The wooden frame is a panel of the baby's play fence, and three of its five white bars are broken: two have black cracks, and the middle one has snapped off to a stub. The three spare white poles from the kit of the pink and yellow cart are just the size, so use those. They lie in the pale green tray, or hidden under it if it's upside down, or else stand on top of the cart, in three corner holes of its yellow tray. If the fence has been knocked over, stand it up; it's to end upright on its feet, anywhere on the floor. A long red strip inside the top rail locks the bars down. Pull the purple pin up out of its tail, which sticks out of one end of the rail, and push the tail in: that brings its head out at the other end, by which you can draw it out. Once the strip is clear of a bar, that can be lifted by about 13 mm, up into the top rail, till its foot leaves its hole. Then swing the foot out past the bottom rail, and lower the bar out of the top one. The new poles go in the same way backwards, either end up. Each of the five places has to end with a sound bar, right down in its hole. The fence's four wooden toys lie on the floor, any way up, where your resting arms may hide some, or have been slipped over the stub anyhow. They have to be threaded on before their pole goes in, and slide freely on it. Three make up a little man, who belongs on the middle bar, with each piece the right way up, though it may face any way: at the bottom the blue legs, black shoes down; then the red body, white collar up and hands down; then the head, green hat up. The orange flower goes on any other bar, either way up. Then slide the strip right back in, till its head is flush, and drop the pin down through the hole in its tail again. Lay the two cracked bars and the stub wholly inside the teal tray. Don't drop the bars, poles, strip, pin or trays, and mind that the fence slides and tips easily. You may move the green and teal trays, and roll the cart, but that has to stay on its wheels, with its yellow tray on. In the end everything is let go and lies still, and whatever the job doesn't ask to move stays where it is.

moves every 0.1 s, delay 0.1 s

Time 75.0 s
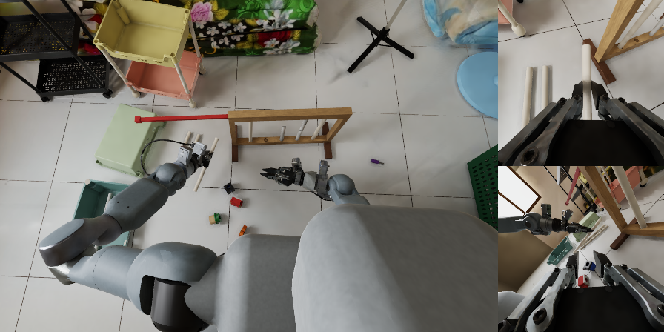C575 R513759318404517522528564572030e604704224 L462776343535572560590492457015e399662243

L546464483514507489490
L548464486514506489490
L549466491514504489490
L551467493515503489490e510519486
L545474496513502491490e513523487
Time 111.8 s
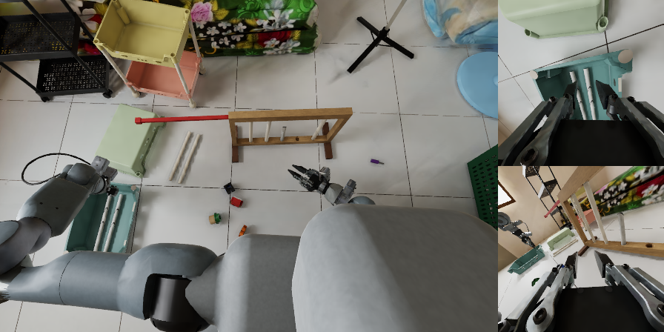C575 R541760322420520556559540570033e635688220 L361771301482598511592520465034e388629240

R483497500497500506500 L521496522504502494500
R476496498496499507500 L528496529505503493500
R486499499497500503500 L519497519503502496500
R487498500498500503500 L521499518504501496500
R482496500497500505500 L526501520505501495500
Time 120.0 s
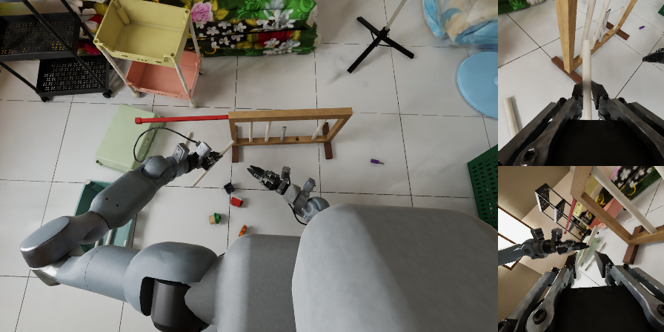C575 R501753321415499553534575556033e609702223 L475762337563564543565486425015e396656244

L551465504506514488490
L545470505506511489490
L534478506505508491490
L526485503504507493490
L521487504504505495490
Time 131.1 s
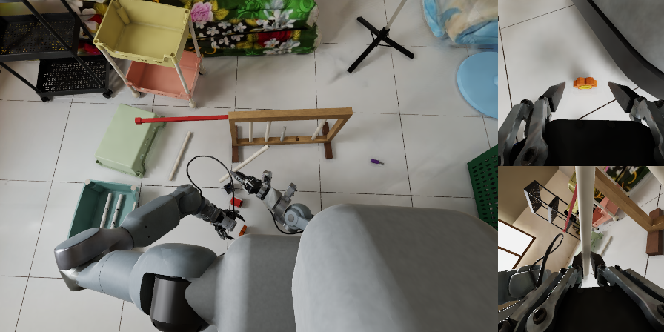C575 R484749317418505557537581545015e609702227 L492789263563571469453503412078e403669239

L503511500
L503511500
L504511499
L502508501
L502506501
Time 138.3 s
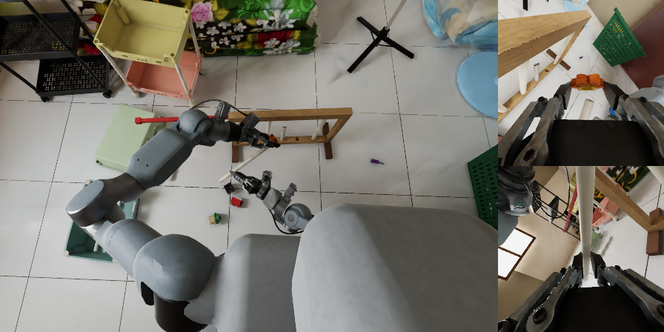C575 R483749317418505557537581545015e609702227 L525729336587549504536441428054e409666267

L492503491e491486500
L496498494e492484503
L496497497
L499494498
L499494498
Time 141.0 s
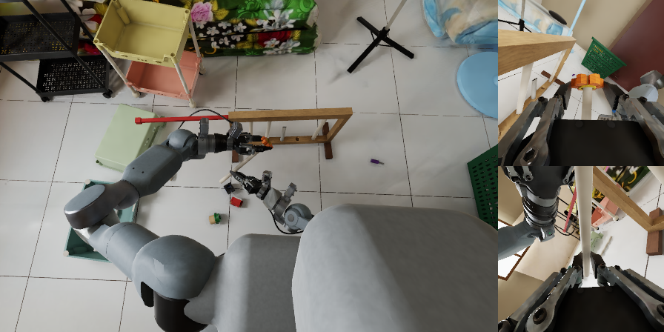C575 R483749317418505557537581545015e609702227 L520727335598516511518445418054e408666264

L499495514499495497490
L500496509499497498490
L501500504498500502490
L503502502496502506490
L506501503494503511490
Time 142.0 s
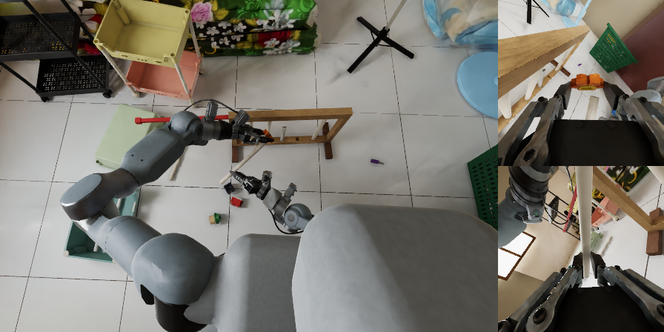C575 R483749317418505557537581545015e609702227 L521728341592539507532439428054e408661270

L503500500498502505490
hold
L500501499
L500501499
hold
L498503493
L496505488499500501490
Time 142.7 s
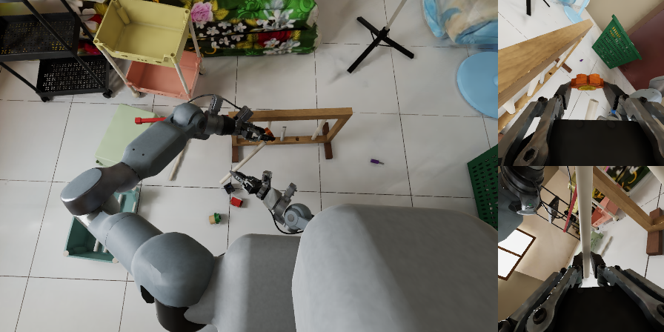C575 R483749317418505557537581545015e609702227 L522727341589545504534439428054e408660273

L494506485
L494505484499500502490
L493504488e492489497
L493502491e494489499
L493499496
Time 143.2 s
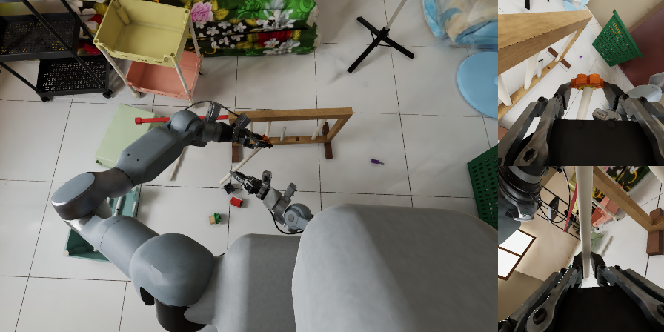C575 R483749317418505557537581546015e609702227 L519729336588546504535439429054e405657270

L494497497
L496496498
L496495498
R501501501 L496497498500500499490
R501501501 L496498498501500497490e497494499
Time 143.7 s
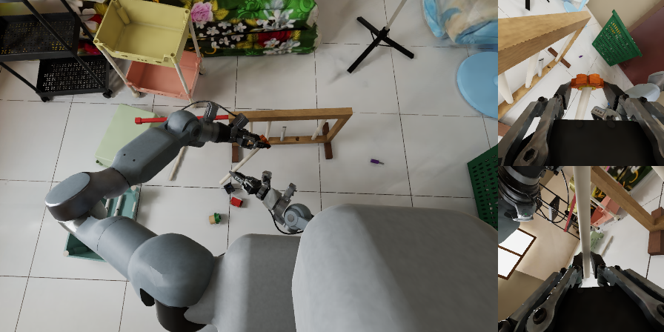C575 R483748317418505556536581546015e609702227 L517727335588546504535439429054e404655269

R501502501 L496501498502500495490e497495499
R501502501 L495502497502500495490
R501502501 L495503497502499496490
R501502501 L495504497502499496490
R501502501 L495505497503499495490
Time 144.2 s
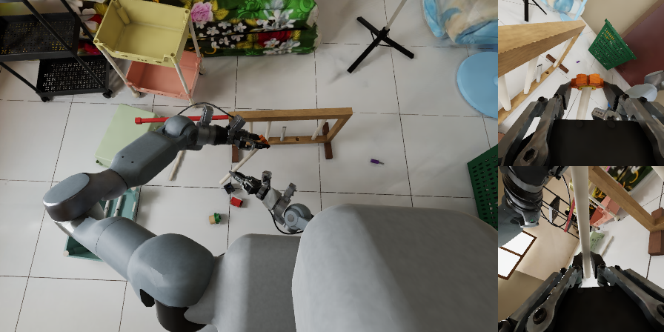C575 R483748317417505556536581546015e609702227 L517726335592538506530440426054e403655268

R502502501 L495506497503499494490
R502502502 L495507496504499491490
R502502502 L494508496505499490490
R502502502 L494509496504498491490
R502501502 L495509496503499493490
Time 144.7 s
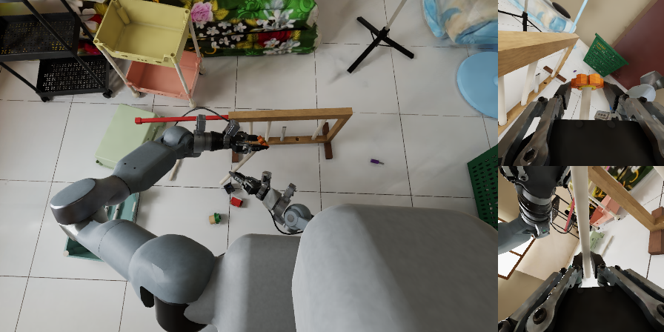C575 R483748317417505556536581546015e609702227 L516727334597522511521444420054e404658266

R502501502 L496508497501499497490
R501500502 L497506498
R501499502 L497505498
R501499502 L497505498
R501499502 L497505498
R501499502 L497505498
R501499502 L497505498
R501499502 L497504498
R501499502 L499500501500499499490
R501499502 L500496505501498497490
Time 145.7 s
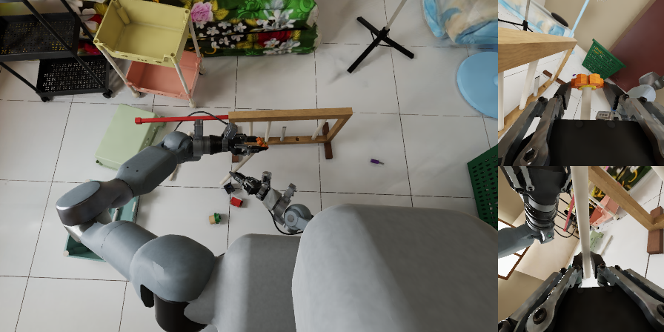C575 R483749317418506556537581545015e609702227 L516728334598516512519444419054e405661265

R501499502 L501492508502497495490
L503489510502497494490
R499501498 L504492508499499499490
R499502497 L505495507497501505490
R498501496 L505496506496502508490
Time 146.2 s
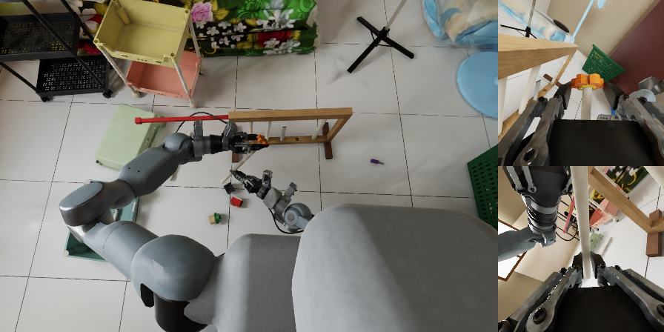C575 R484748318418505557537581545015e609702227 L517726336598513515520443420054e406662266

R498501497 L505496504496502509490
R499501497 L504497504496502508490
R498501497 L503496504497502507490
R498501497 L501498506496502508490
R498501497 L499499507495502509490
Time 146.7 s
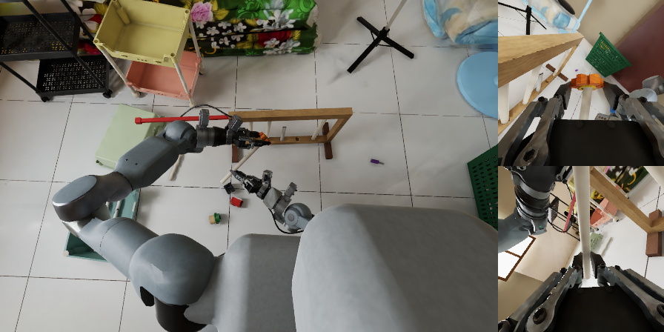C575 R484748318418505557537581545015e609702227 L518726338595529510526440425054e405658269

R499501497 L499498507497501506490
R499501497 L500498507498502506490
R499501497 L500500506496502508490
R499501497 L501497507498501504490
R499501497 L501496503
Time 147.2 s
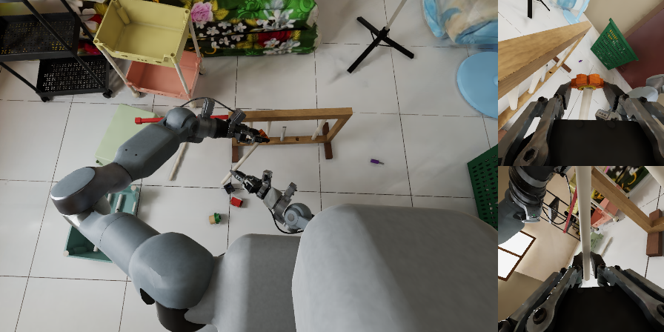C575 R484748318418505557537581545015e609702227 L517727341591542505532438428054e406655272

R499501497 L501499500
R499501498
hold
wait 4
L499500498
L496501496500500501490
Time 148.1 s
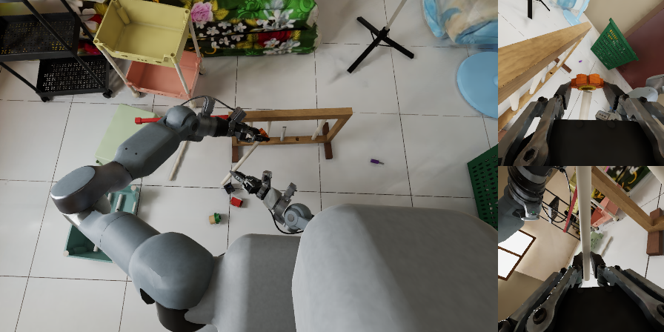C575 R483748317418505557537581545015e609702227 L517727341591542504532438428054e406655273

L495502495
L496503496
L498506495
L499508494
L495508493
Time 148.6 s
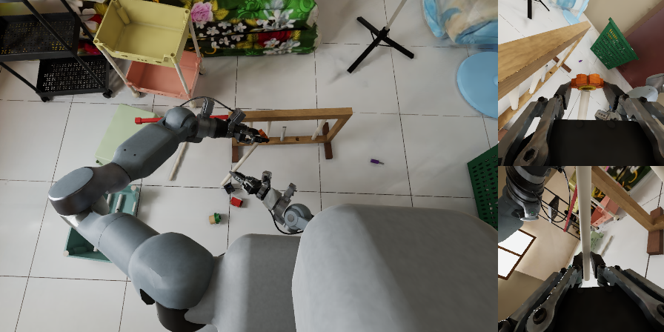C575 R483749317418506556537581546015e609702227 L517727340591542505532439428054e405654272

L492507492
L492502495
L494498497e497492501
L493497498e496491501
R501500502 L493496498
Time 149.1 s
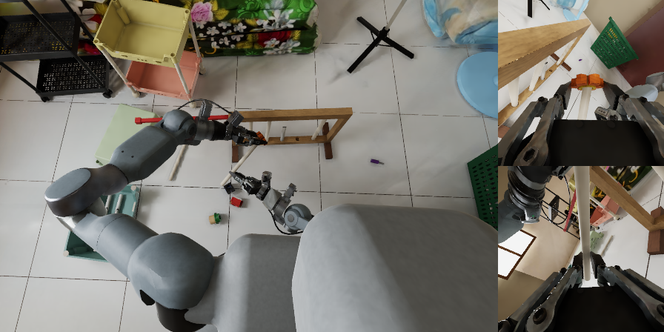C575 R483749317417505556536581546015e609702227 L514727338590542505532439428054e404653271

R501500502 L495498498500500499490
R501500502 L496500497500499497490
R501500502 L496502497501498496490
R501500502 L495503497502498496490
R501500502 L495503496502498495490
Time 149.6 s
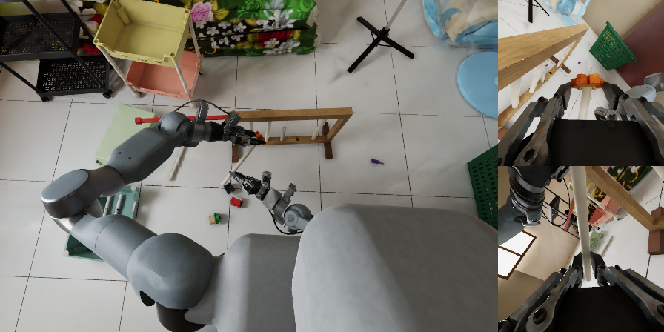C575 R483749317417505556536581546015e609702227 L514726338592538507531439427054e403653270

R501500502 L495504496501498495490
R501500502 L495505496501498495490
R502500502 L495506496502497494490
R502500503 L495507496504496492490
R502500503 L495508495504496490490
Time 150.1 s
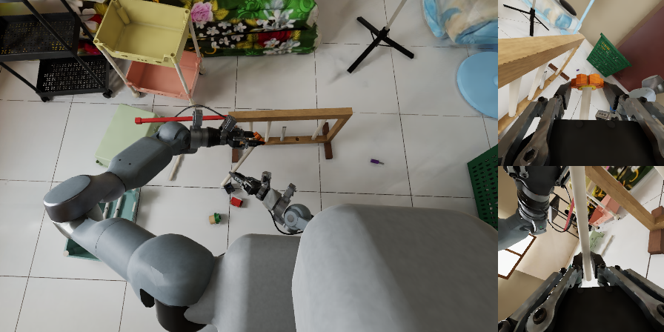C575 R483749316417505556536581546015e609702227 L513726338596526513526441424054e403655267

R502500503 L495509495503496491490
R502499503 L495509495502497494490
R502498503 L496508495501498497490
R502498503 L496507496
R501498503 L497506496
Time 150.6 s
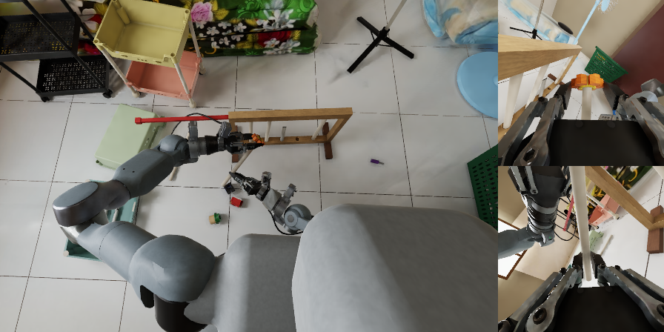C575 R483749316417506556537581545015e609702227 L513727337597512519523443421054e404660265

R502497503 L497505497
R502497503 L497505497
R501497503 L497505497
R501497503 L497505497
R502497503 L497505497
R502497503 L498501500500499499490
R502497503 L499497502501498496490
R502498503 L499493505501496495490
R501499502 L500491507502496494490
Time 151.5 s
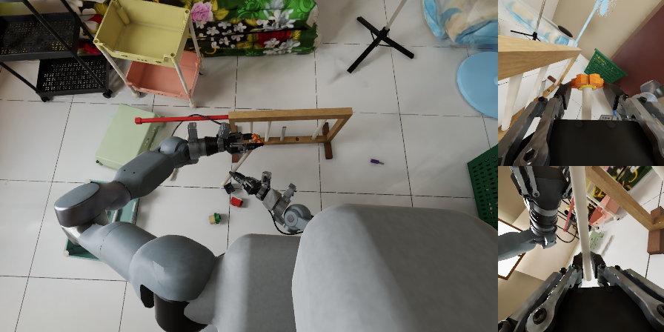C575 R483749317418505556537581546015e609702227 L513726338597509521522443421054e404660264

L501493506500499500490
R500502499 L503497505497502505490
R500502498 L504497505495504510490
R500502498 L505499504494505512490
R499501498 L504498504494506513490
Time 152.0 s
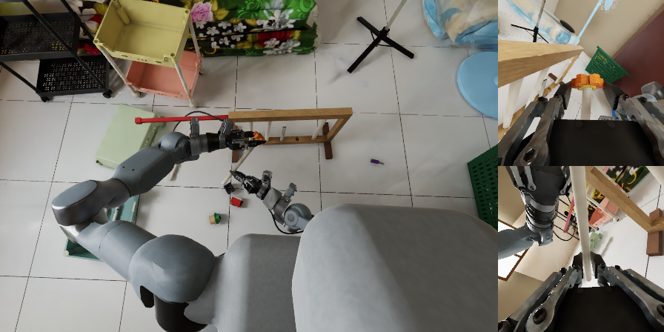C575 R484748318418505557537581545015e609702227 L514725339597517518525441424054e404658266

R499501498 L503498504493506514490
R499501498 L501497504495504511490
R499500498 L501497503496503508490
R499501498 L499500501497502505490
hold
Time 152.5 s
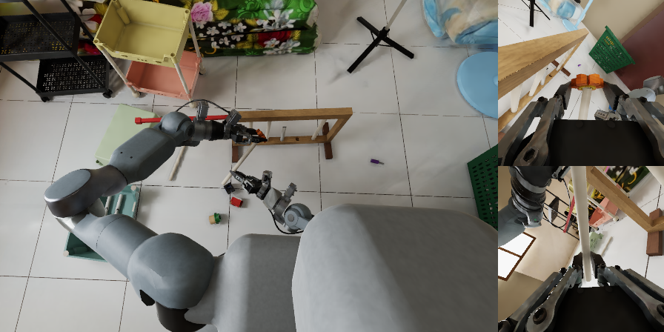C575 R484748318418505557537581545015e609702227 L515725340593537508531438427054e404653271

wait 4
L498501500
L497502500
L498504499
L499507498
L496507496
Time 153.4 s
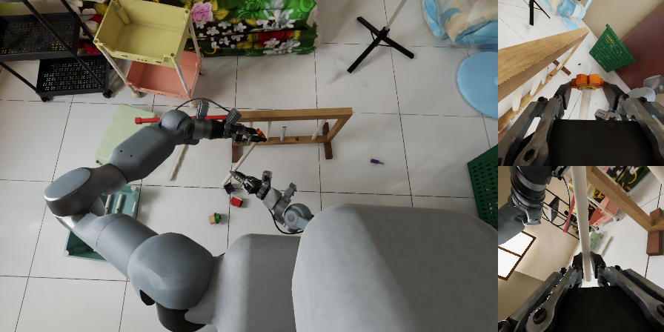C575 R483749317418505557537581546015e609702227 L514725340592538507531439427053e404653271

L493506494
L492502495
L494499497
R501499502 L495497498
R501499502 L494495498
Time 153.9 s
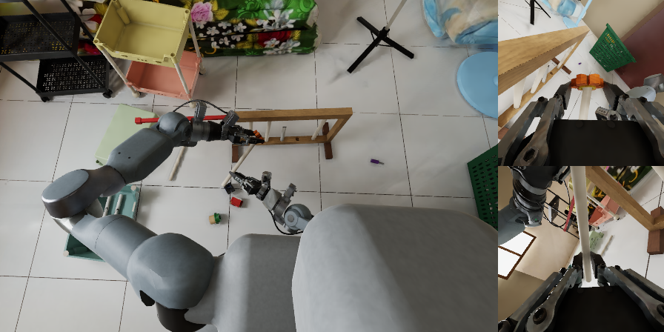C575 R483749317417505556536581546015e609702227 L512726339592538507531439427053e403653270

R501499502 L495496498500500499490
R501500502 L496499498501499497490
R502501502 L497501497502498496490
R501501502 L496502496502498495490
R501501502 L496503496502498495490
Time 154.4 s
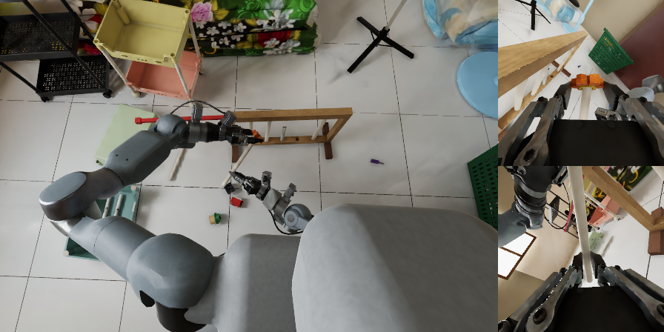C575 R483748317418505556536581546016e609702227 L511724339594533510529440426053e402652268

R501501502 L496505496502498496490
R501501502 L496505495502498495490
R501500502 L496506495502498494490
R502501502 L496508494504497492490
R502500502 L496508494505496490490
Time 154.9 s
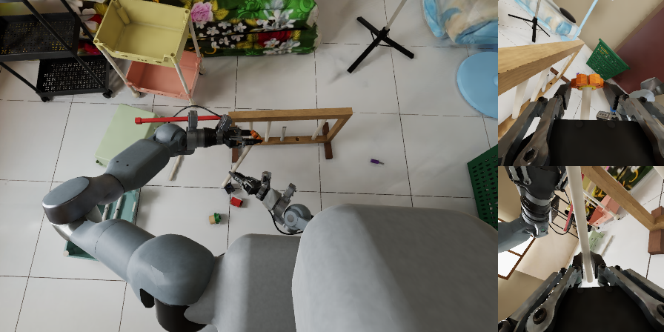C575 R483748317417505556536581546016e609702227 L511724339596521516526442423053e402655266

R502500502 L496509494503496491490
R502500502 L497509494502497493490
R502499503 L497508495501499497490
R501499502 L498507495
R501498502 L498506496
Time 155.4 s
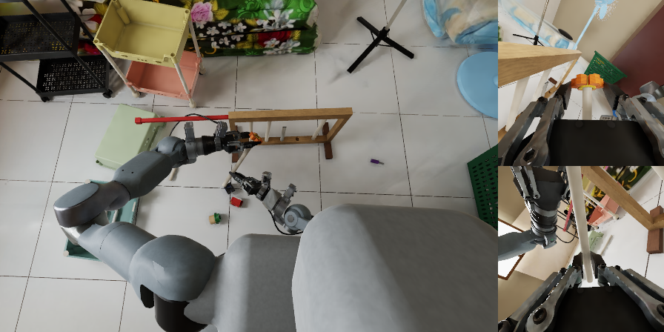C575 R483749316418506556537581545016e609702227 L510725339597508522522443421053e404660264

R501498502 L498506496
R501498502 L498506496
R501498502 L498505496
R501498502 L498505496
R501498502 L498505496
R501498502 L498501500500498498490
R501498502 L497497504500496495490
R501498502 L497494508500494494490
L497491511501494494490
L500493509500498499490
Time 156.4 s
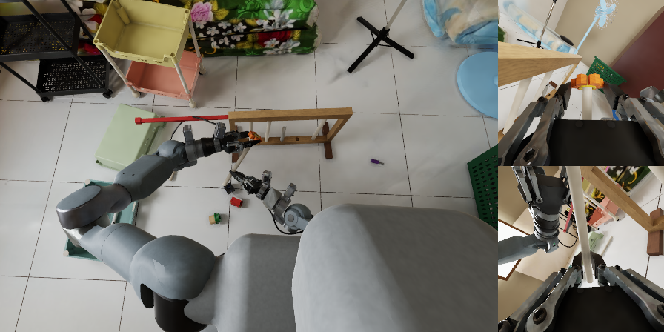C575 R483748317418505557537581546016e609702227 L510724340596502527523442422053e405661263

R499502498 L503496506498502505490
R498502497 L504496506496505510490
R498501497 L505496505494506512490
R498501498 L506496505494507512490
R498501498 L506494504495507512490
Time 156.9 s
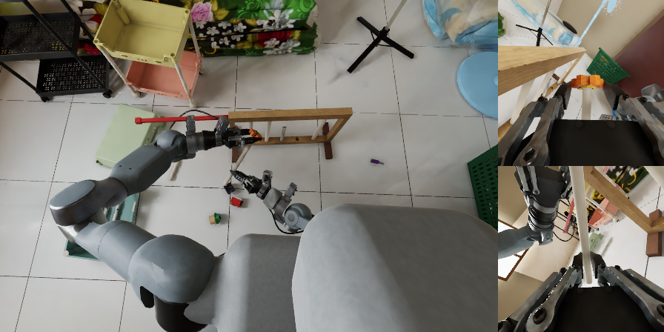C575 R484748318418505557537581546015e609702227 L510725342596518520527439425054e403658266

R498502497 L505493504496506509490
R497502496 L504492503497505507490
R497503496 L504493503499502503490
R497503496 L505493503
R497503495 L504493502
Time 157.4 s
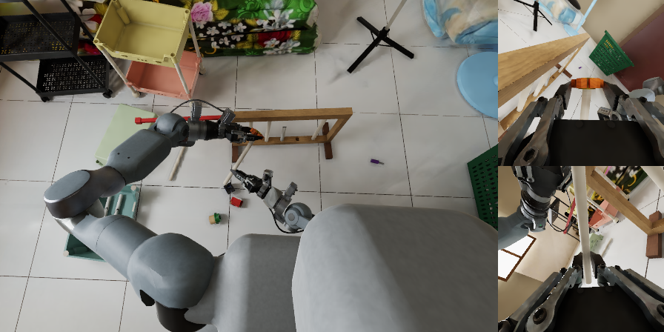C575 R484748319418505558537581546015e609702227 L511725342594533510530438427053e403654270

R497504495 L503493502
R497503495 L503493502
R497503495 L503493502
R497503495 L503493502
R497503495 L503493502
R497504495 L503494501
R497505494 L503495501
R497505494 L502496501
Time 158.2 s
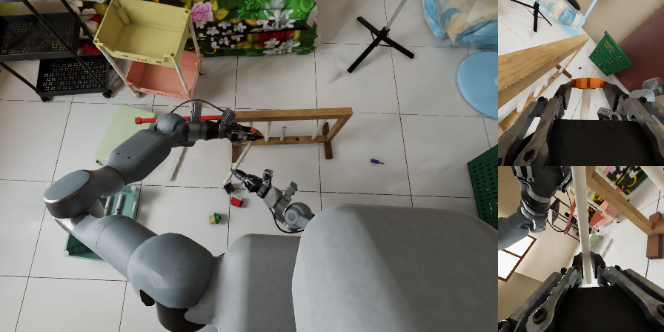C575 R484747319418504558537581546015e609702228 L511725342594533511530438427053e403653270

R497505494 L502496501
R497505494 L502496501
R497505494 L503497501498501502490
R496505493 L503498502496502505490
R496505493 L504498502495502507490
R497506493 L505499502494502508490
R497506493 L506498500494503507490
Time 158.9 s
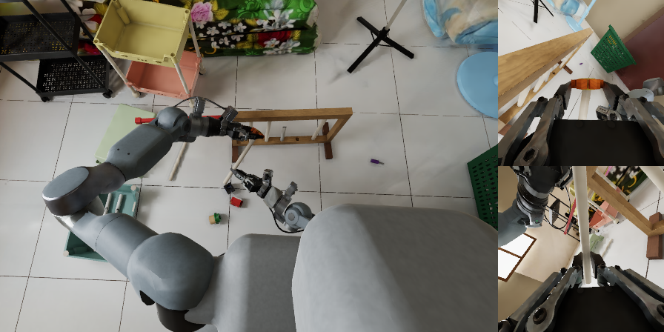C575 R484747319418504558537581546015e609702228 L511725342591541507534436431054e404652272

R496506493 L507498500495503507490
R496506493 L506498500495503506490
R496506493 L506498500496503504490
R496507493 L505499499498501502490e503491511
R496507492 L504501498e501489509
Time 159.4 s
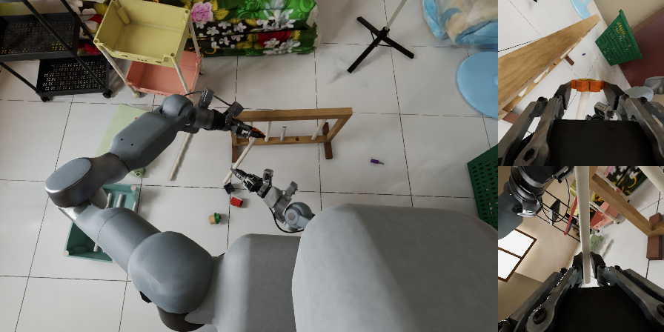C575 R484747319419504558537581546015e609702228 L512726343586551500539435435054e406650276

R496507492 L500500495
R496507492 L497501493
R496507492 L496499494
R497506494 L496497495
R498506495 L496495496e497489502
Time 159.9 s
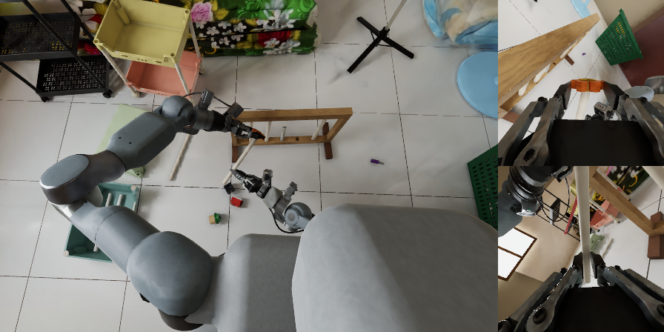C575 R484747318418504557536581546015e609702228 L512726342586552500539435435054e405647277

R498506496 L496494496e498487503
R499507496 L497496496500501499490
R499508496 L499498496501500497490
R499508496 L499500496502499496490
R499508496 L499502495503499495490
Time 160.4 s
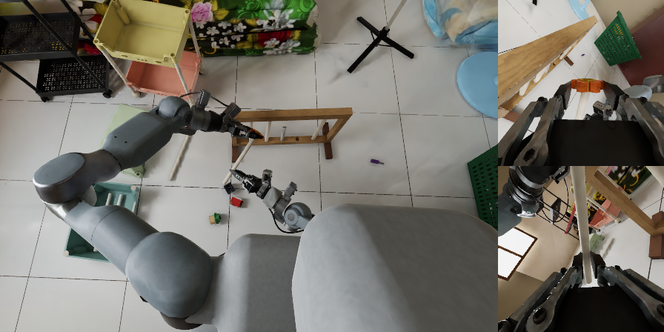C575 R483746318418504557536581547015e609702228 L510724341587549501538435434054e403644277

R499508496 L498503495503499495490
R499507496 L497504495502499496490
R499504496 L497504496503499495490
R499502498 L497504497504498494490
R499502498 L496507496505497493490
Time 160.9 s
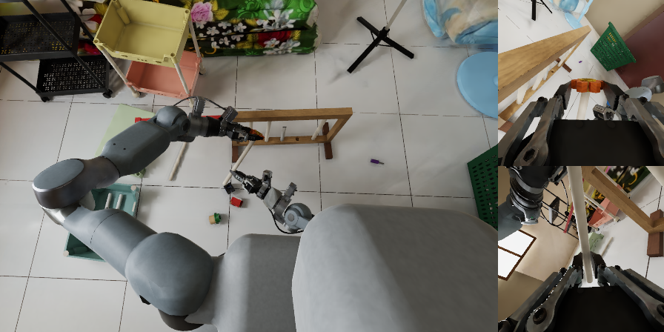C575 R484748318418505557537581546016e609702227 L511723340591540507533437430054e402645274

R499501498 L495508495507497491490
R499501498 L495509494505498492490
L495510494504498494490
L496508496
L497508496
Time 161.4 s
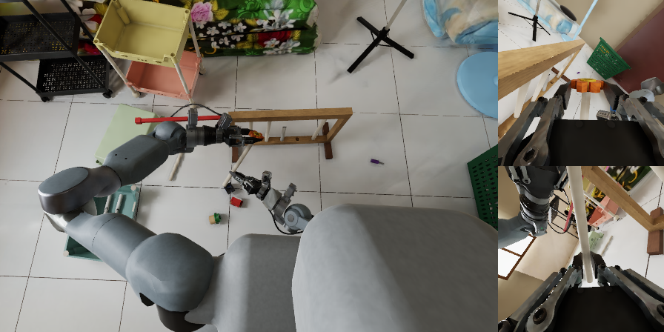C575 R483749317418506556537581546016e609702227 L510724340596525514527441424054e402649271

L497506497
L497506497
L497506497
L497507497
L497507497
L498506498
L498505498
L498505498
L498505498
L498505498
L498505498
L498505498
L499504498
L499503499
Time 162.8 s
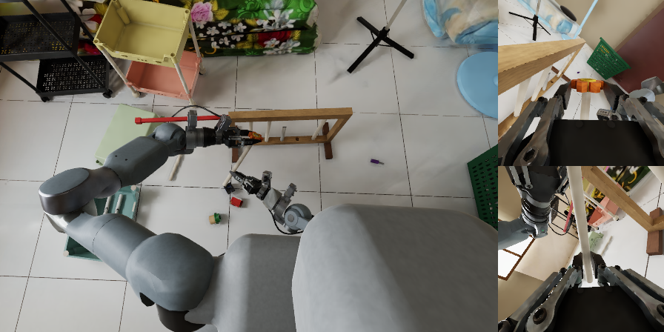C575 R483749317418505557537581545016e609702227 L510725339596525514527441424054e402649271

L499503499
L499503499
L499503499
L499503499
L499502499
L499502499
L500502499
L500502499
L499502499
L501499501499503504490
L502497502498506507490
L503492506499506508490
L505488508500506507490
L506491507498505507490
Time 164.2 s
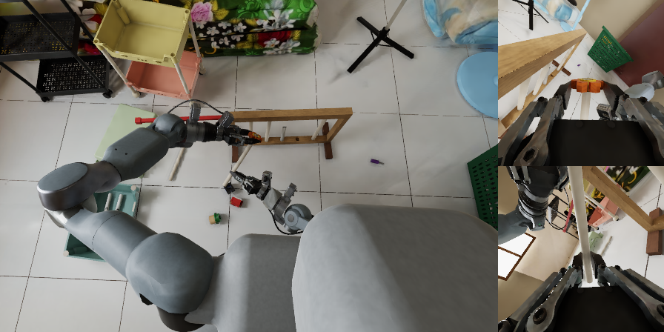C575 R483749317418505557537581545016e609702227 L509726339593535506528441424054e403647274

L507493507496504506490
L507496506494504509490
L506497506493504511490
L507496507493505511490
L505498506492505512490
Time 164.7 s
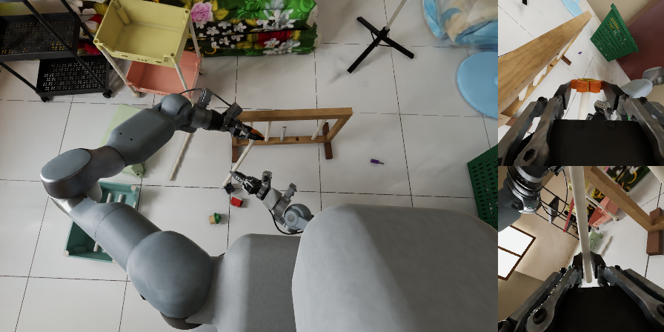C575 R483749317418505557537581545015e609702227 L511725341586551494532437429054e406644281

L504498505493504510490
L504497505495503508490
L502498503498502504490e507488513
L502496503e503489508
L499498502
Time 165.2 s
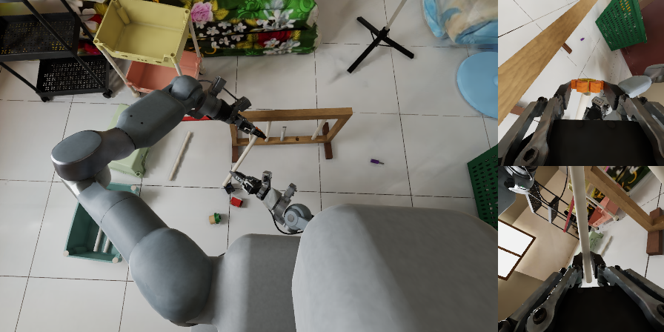C575 R483749317418505557537581545015e609702227 L512725342578561484537435433054e412641289

L501498502
L502497502
L502496502
L502496502
L502496502
L502496502
L502497502
L502497502
L502497501
L502497501
L502497501
L502498501
L502498501
L502498501
L502498501
L502498501
L502498501
L501498501
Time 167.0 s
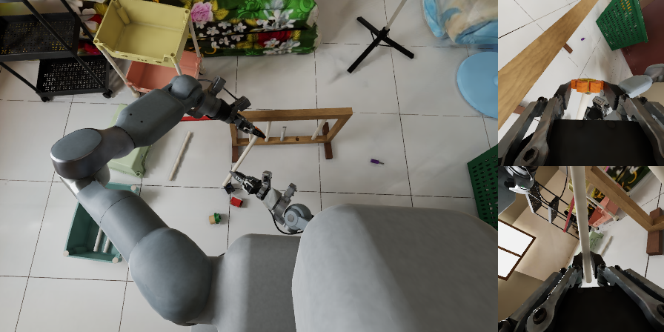C575 R483749317418505557537581545015e609702227 L512725342578561484537436433054e412640290

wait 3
L499502499499500501490
L498505497
L497503497
L496501497e501485505
L495498498e500481506
L493498499
